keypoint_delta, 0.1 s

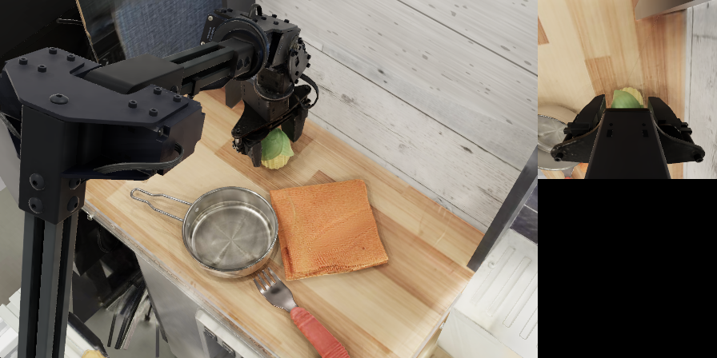R 4 583 428, -1 100 -1, 77 1 64, 49. Camera 612, 0 84 55, 100 0 0

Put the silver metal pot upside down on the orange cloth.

R501498500494499499501500504
